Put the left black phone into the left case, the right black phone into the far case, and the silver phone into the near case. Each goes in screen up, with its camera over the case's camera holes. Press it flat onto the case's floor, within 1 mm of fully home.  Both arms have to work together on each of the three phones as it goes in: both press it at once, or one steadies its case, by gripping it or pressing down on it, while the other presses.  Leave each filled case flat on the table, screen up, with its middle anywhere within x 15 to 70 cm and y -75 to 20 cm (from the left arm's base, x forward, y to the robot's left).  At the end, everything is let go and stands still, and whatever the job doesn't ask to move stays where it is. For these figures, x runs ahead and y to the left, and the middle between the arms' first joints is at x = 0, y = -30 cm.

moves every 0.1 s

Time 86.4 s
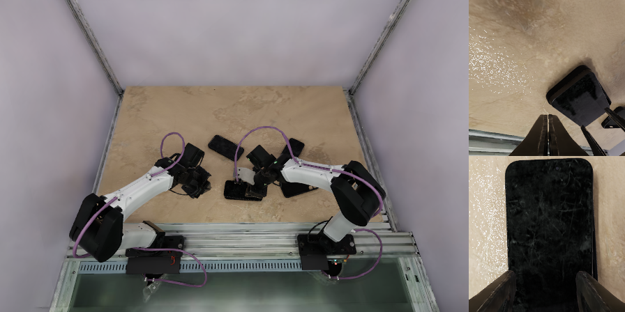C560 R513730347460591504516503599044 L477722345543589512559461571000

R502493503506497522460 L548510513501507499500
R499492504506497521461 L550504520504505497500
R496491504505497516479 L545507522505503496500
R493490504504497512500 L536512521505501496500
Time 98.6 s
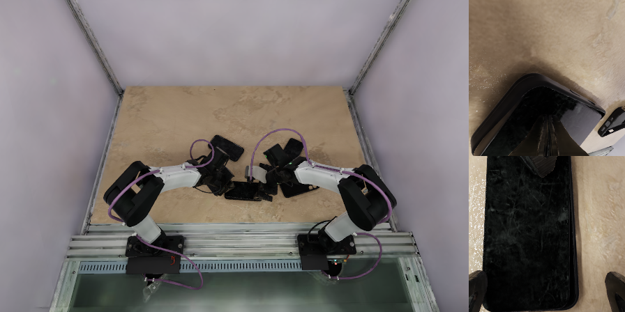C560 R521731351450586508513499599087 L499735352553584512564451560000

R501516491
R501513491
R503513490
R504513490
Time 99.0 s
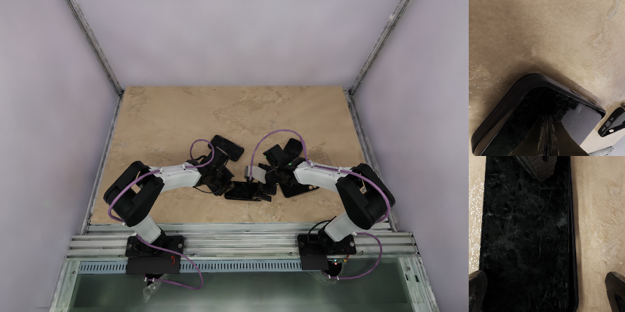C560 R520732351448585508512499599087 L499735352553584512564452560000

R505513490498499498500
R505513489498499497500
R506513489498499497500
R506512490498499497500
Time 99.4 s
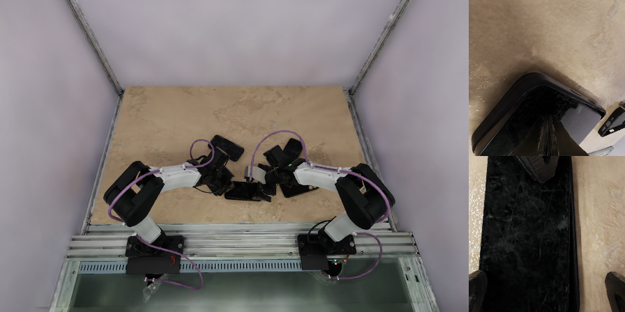C560 R520732351446584508512498599087 L499735352553584512564452560000

R506511491498499496500
R507511490497500495500
R508511491497500495500
R508511491497500495500
R508511491497500495500
R508511491497500495500
R508504489497500495500
R507497488497500495500
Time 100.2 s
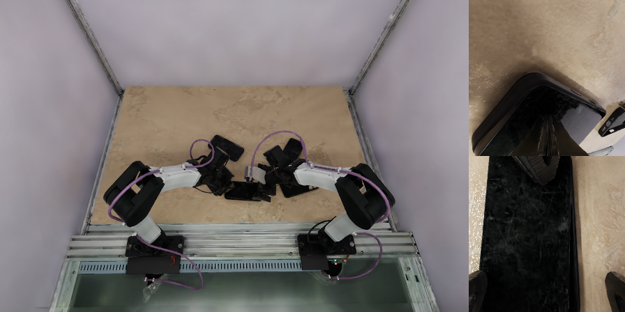C560 R520732351446584508512498599087 L499735352553584512564452560000

R507497488497500495500
R507497489498500496500
R507498493498501497500
R506499496499501497500
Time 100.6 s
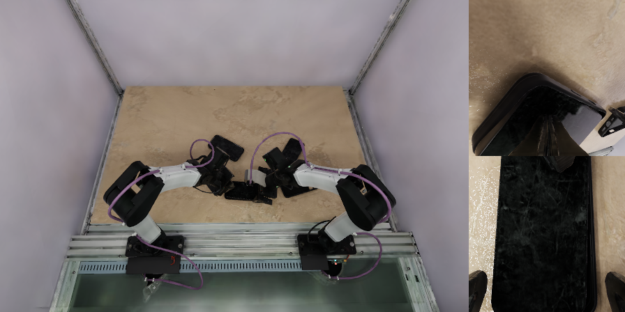C560 R521733348449586505510501599087 L499735352553584512564452560000

R503497500
R501497502
R500498502
R500499502
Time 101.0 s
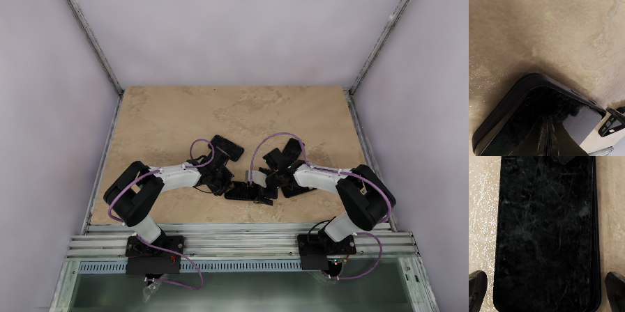C560 R522734347450587505510501599087 L499735352553584512564452560000

R499499503
R499500504
R498500505
R498501506
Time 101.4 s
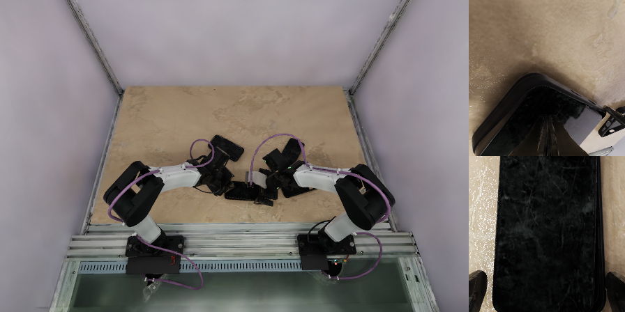C560 R522735347451587504511501599087 L499735352553584512564452560000

R498500506
R498500507
R498498507
R498496507502501502500
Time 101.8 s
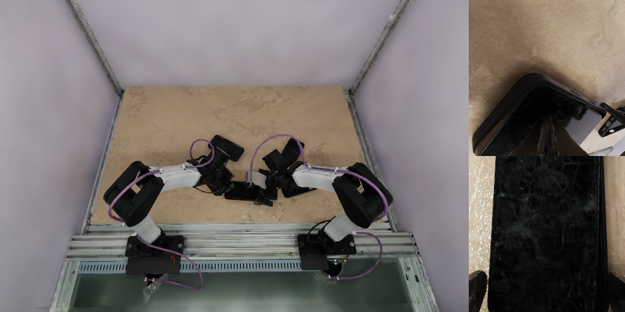C560 R522737347451587504510502599087 L499735352553584512564452560000

R499496506502501502500
R499495506502501502500
R498495505
R498496504
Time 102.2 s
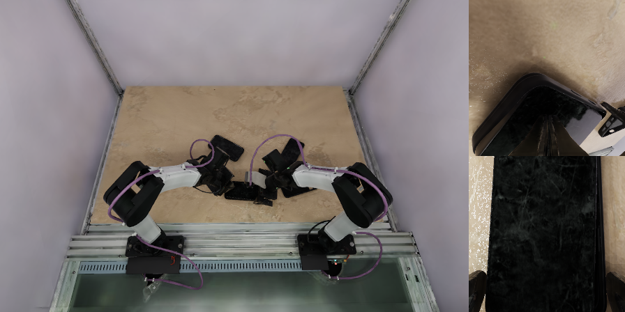C560 R522737347450587504510501599087 L499735352553584512564452560000

R499496503
R499496503
R499497502
R499497502
R499497501
R499497501
R499497501
R499497501
R499498501
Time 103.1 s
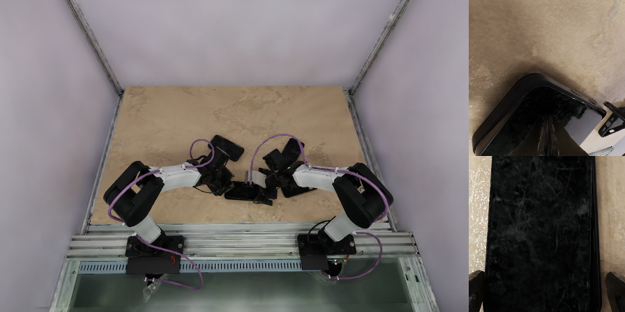C560 R522736348450586505511500599087 L499735352553584512564452560000

hold
hold
hold
R499499500500500500481
R499499500500500500481
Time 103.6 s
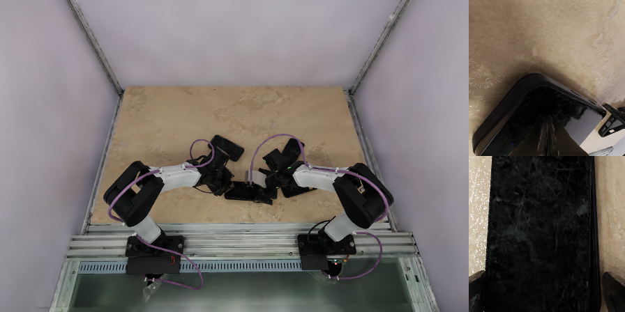C560 R522736348450586505511500599079 L499735352552584512564452560000

R499499500500500500486
R499499500500500500492
R499499500500500500492
R499499501500500500492
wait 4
L501494499
L501489499
L496486492
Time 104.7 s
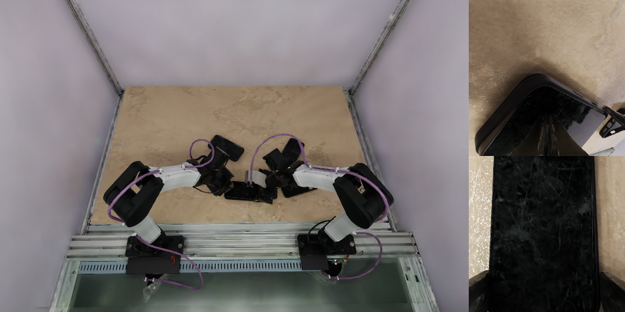C560 R522736348450586505511500599076 L498735352551585511564453561000

L492485486
L495485488
L499488491503500496500
L506489498505500494500
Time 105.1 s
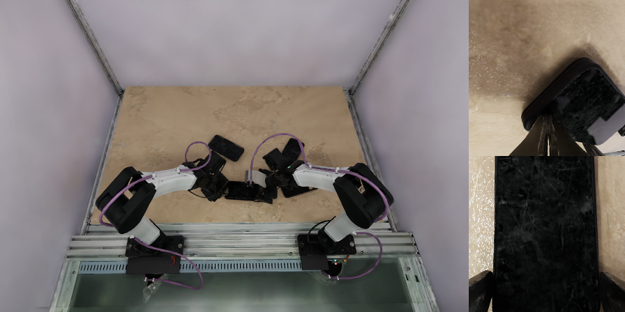C560 R522736348450586505511500599076 L493736345546589507567461563000

L510492503506500493500
L513492508507500492500
L513494509507500492500
L512496509506500493500
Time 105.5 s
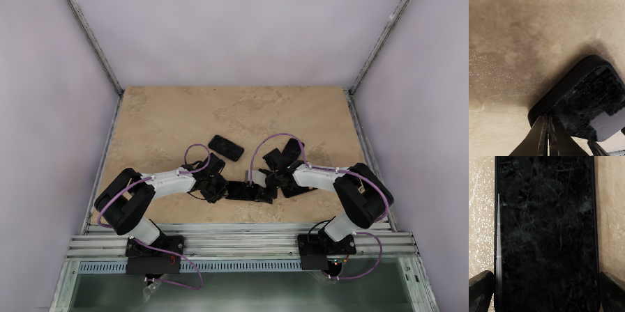C560 R522736348450586505511500599076 L493736344547588507566459563000

L512497509506500493500
L511498509505500494500
L511501509505500494500
L511504509505500494500
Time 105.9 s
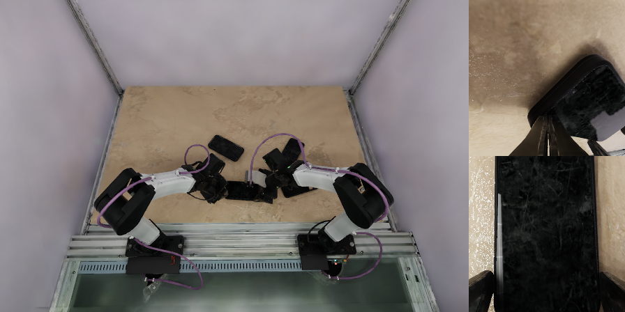C560 R522736348450586505510500599076 L493736344547588508566459563000

L511504509505500494500
L511506509505500494500
L511508509505500495500
L510508509505500495500
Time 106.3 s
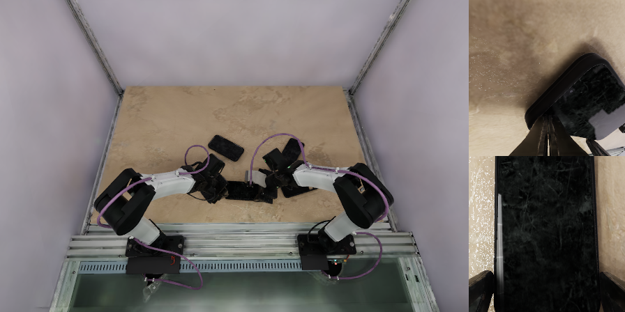C560 R522736348450586505510500599076 L493736344549587508566457562000

L509508508504500496500
L509507508504500496500
L508507508504500496500
L508507508504500496500
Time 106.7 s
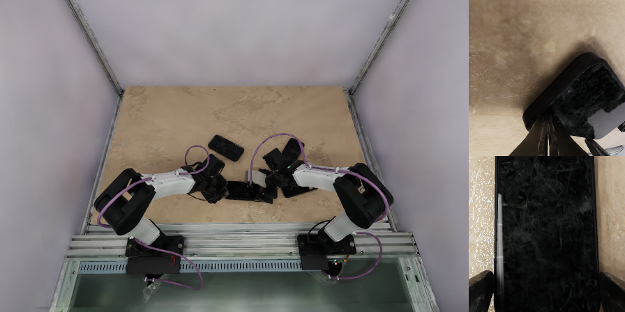C560 R522736348450586505510500599076 L494736345550586508565456562000

L508507508504500496500
L507508507504499497500
L507508507504499497500
L507508507504499497500
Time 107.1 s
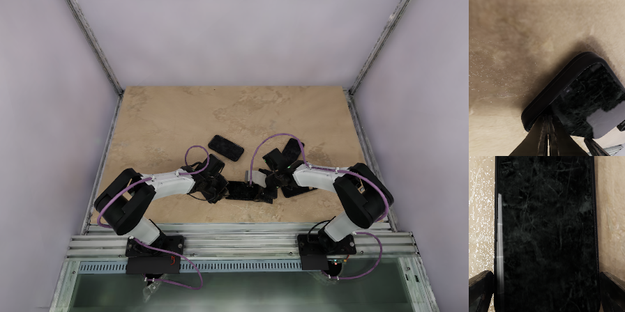C560 R522736348450587505510500599076 L494736345551586509565456562000

L507508507504500498500
L506508507503500498500
L506508507503500498500
L506508507504500498500
L506507507504500498500
L506507507504500498500
R500500500500500501514 L506508507504500498500
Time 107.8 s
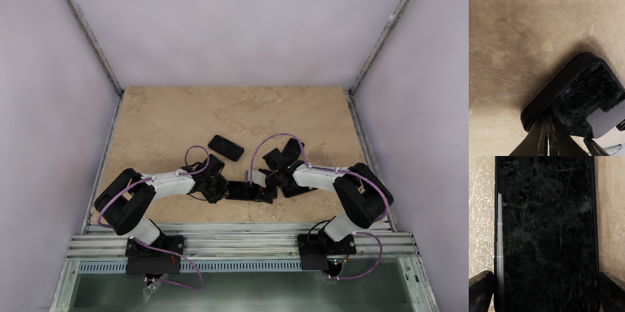C560 R522736348450587505510500599076 L494736345551586509565455562000

R500500500500500501509 L506508507504500498500
R499500500500500501508 L506508507504500498500
R503503495 L506508507503500498500
R505504495499498498500 L506508507503500498500
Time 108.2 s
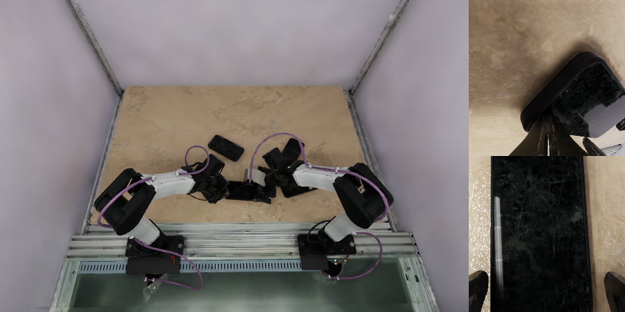C560 R520735349448585507512499599085 L494736345551586509565455562000

R505504495499498498500 L506508507504500498500
R505491495499498498500 L506508507504500498500
R504479495 L506507507504500498500
R504475495 L506508507504500498500
R502471498 L506508507504500498500
R502481498500499496500 L506508507504500498500
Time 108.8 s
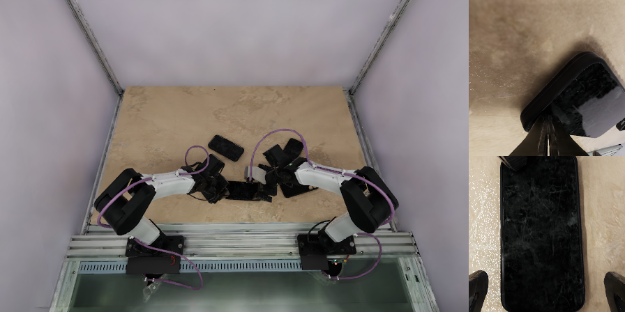C560 R520729349448585507512499599085 L494736345551586509565455562000

R503493495498499492500 L506508507503500498500
R503499495498499489460 L506508507503500498500
R504503496498500487460 L506508507504500498500
R505507495498500486460 L506508507504500498500
